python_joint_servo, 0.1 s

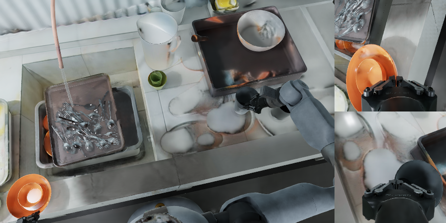R joints -127 -5 72 82 33 -10 -57, 436 -517 146, 30 30 -91, 86 -50 12, 4. L joints 146 -55 -90 -125 14 -6 46, 232 490 123, 55 -7 -83, -82 -22 -53, 3. Camera 75 -30 1253, 37 -10 -92, -27 -96 0
right.servo_j([-2.222, -0.079, 1.255, 1.439, 0.584, -0.179, -0.997])
right.gripper.move(0.004)
left.servo_j([2.554, -0.966, -1.562, -2.178, 0.238, -0.096, 0.795])
left.gripper.move(0.003)

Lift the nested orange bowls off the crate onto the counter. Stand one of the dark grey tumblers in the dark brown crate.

right.servo_j([-2.125, -0.037, 1.323, 1.473, 0.518, -0.248, -1.116])
right.gripper.move(0.000)
left.servo_j([2.590, -0.986, -1.723, -2.235, 0.136, -0.093, 0.893])
left.gripper.move(0.000)
